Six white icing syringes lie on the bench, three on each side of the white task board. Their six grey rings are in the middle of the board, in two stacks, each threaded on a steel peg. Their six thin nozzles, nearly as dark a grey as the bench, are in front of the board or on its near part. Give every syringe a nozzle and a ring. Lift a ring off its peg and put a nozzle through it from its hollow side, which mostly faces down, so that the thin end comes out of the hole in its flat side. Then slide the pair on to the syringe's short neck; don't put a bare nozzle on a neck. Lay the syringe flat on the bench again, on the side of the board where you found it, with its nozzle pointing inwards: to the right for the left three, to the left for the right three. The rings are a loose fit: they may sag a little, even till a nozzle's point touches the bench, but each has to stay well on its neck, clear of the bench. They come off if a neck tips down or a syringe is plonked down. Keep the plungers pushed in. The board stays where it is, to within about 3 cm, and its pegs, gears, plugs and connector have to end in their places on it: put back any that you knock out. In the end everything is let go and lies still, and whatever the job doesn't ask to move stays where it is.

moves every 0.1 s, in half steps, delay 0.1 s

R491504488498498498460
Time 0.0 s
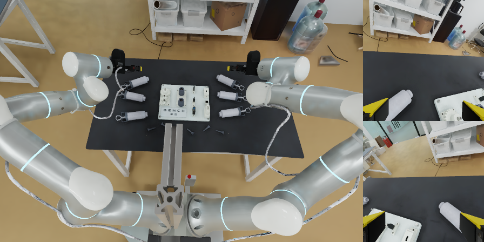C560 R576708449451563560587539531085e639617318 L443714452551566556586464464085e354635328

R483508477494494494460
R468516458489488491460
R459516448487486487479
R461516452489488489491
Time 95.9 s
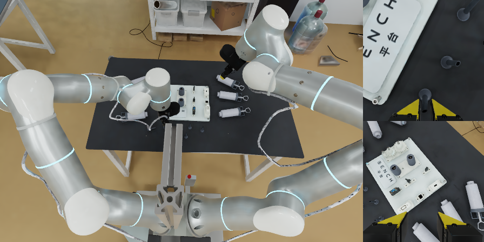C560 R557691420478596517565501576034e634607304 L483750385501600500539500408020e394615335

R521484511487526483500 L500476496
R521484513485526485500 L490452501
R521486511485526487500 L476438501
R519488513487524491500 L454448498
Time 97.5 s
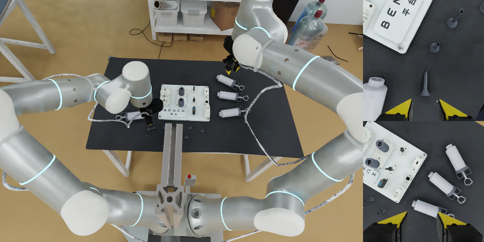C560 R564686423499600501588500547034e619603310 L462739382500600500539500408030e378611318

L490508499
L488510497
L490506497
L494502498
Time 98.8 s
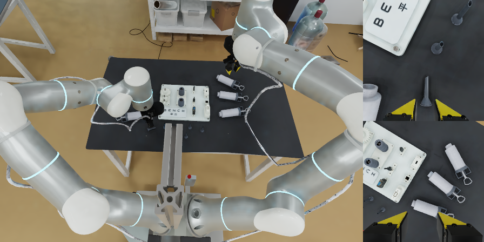C560 R565686423499600500588500547034e619603310 L464747382501600501538501407020e380613323

L502558500
L496550496
L498530500
L498518500
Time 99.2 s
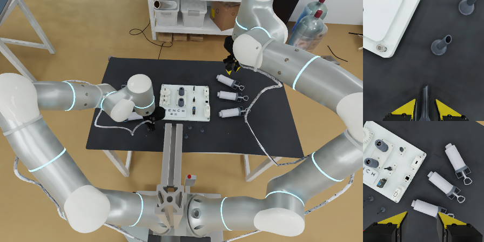C560 R565686423499600500588500547034e619603310 L464757382501600500537500407020e383616331

L500508504500500502480
L500504502500500502480
L500502502500500500492
L500500500500500500495
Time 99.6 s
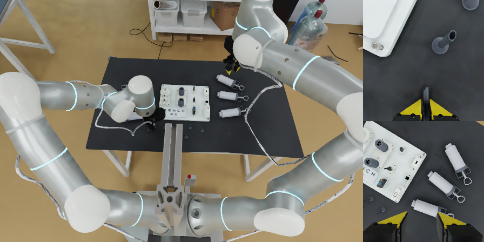C560 R565686423499600500588500547034e619603310 L464759382500600500537500407006e384617332

L500500500500500500495
L500500500500500500495
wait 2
L500484500
L500468500
L502440504
L506424504
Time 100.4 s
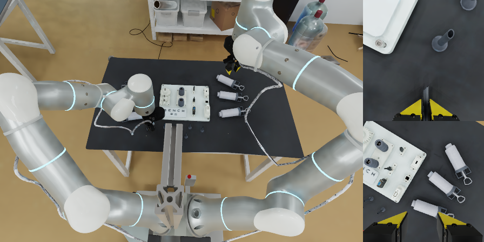C560 R565686423499600500588500547034e619603310 L463755382499600499537499407006e383615329

L508420506
L509420510506504492495
L507420514507506488495
L503438512505502490495
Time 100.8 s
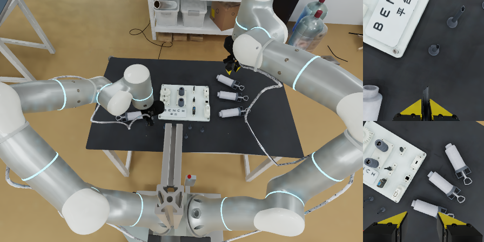C560 R565686423499600500588500547034e619603310 L464741383502600500535499406006e378612321

L505444516509506479495
L507446522510510469495
L497448524510508465495
L495452526510508463495
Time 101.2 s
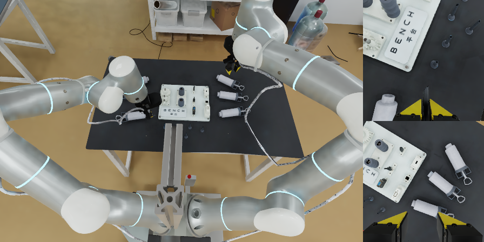C560 R565686423500600500588500547034e619603310 L466730387519598506529500404006e370612313

L497454522508508464495
L495456522506508464495
R490498499 L499456522506510464495
R478496495 L499456522506510464495
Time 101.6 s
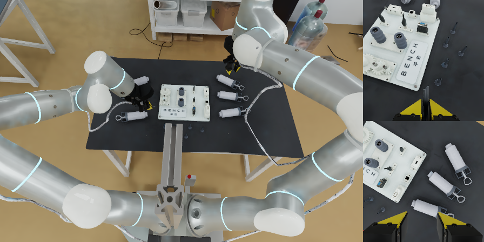C560 R565686423499600500588500547034e619603310 L466720393545589510520501402006e362615307

R454492492 L501456522504510464495
R435486489 L503454522502510464495
R423484486 L511460521502510464495
R419484484 L519468519502510466495
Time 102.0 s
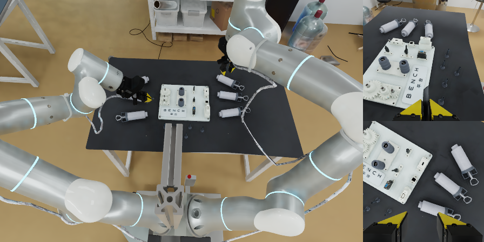C560 R556685421500600500589501546034e615602311 L467710399568573508511501401006e358618306

R441488491 L519482509501506478495
R441486491 L530490508499506478495
R435486489 L543488512500510470495
R443486491 L534496508499508478495
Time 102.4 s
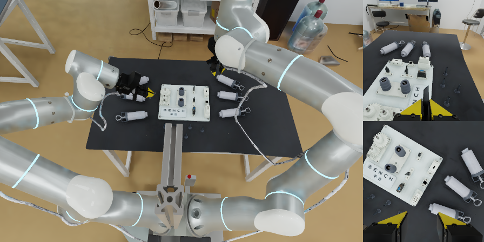C560 R545684418500600500589501546034e609601312 L471706403581558505506501400006e356621310

R439486489 L538496508499510478495
R433486488 L545488514500512470495
R443488491 L535492514497508476495
R439488489 L535492514497508476495
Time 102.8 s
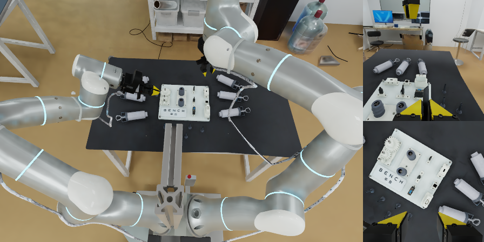C560 R533682416500600500589500546034e603600312 L478704404590543499499500400006e356626318

R433486488 L541486520500510470495
R443488491 L533494516499506478495
R439486489 L535494518497508478495
R433486488 L541486520496510470495
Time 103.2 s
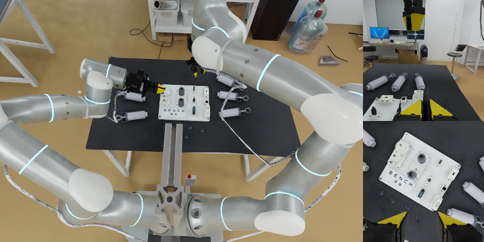C560 R523681414500600500589500546034e596600313 L485702407596527493493500400006e356632326

R443488491 L531492520497506476495
R445488491 L529496516497506478495
R449490491 L531490516497508476495
R449490491 L529492518497508478495
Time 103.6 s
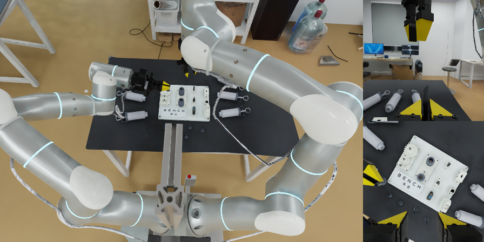C560 R513679412500600500589500546034e590600313 L491700410599510487487500401006e356640335

R462492492 L521496515497504486495
R472496496 L519494515497504486495
R476498497 L521492511497506484495
R478500497 L519496513497504486495
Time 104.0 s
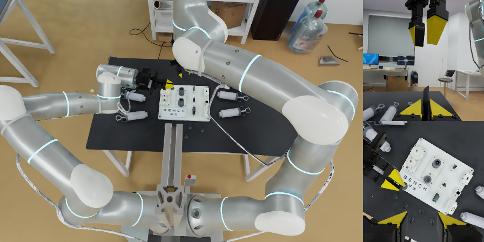C560 R507679410500600500589500546034e586601314 L496699412598498483483500402006e357647342

R480498497 L515496513497502488495
R482498497 L513494509499502490495
R486498497 L510496507500502492495
R488500499 L508496508500502492495
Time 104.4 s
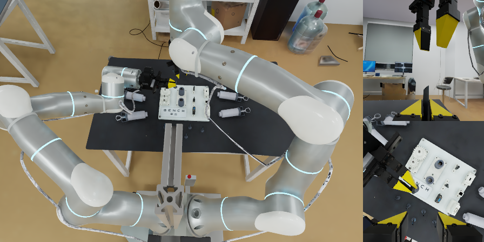C560 R504679410500600500589500546034e584601314 L499698413598490481480500402006e358653346

R490502499 L509496510500502492495
R492504498 L509496510498502492495
R494502498 L508496508498502494495
R496502498 L504496506
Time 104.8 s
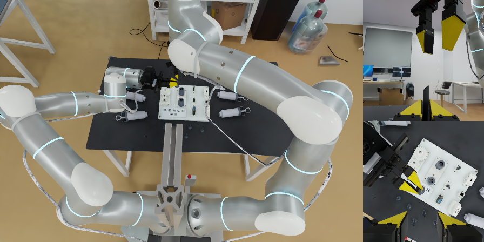C560 R503680410500600500589500547034e583601314 L500698414597485479479500402006e359656348

R496500498 L500496504
R496498498 L498496502
R496498500
R496498500
R496498500
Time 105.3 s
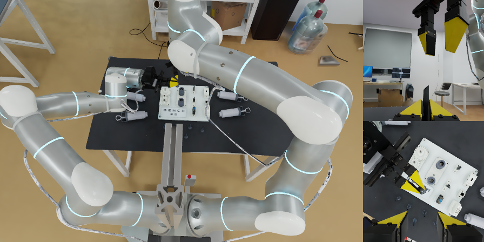C560 R503680410500600500588500547034e583601314 L501698415596485479478500402006e359657349

hold
hold
hold
R498504504498502500484
R496510508498502500484
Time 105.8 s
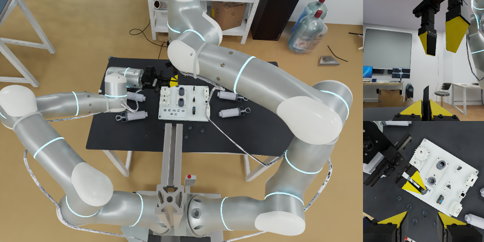C560 R502680410499600500588500547030e583601314 L501698415596484479478500402006e359657349

R493526516500500498491
R491536521
R493542520
R495540520
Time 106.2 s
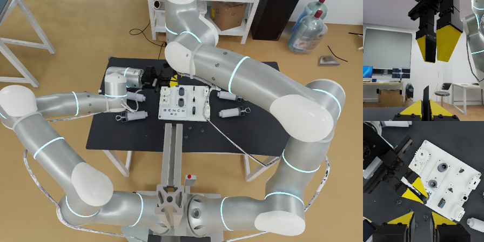C560 R500684412500600500588500547019e580603316 L501698415596485479478500402006e359657349

R499528516
R503526510
R502522508
R506524506
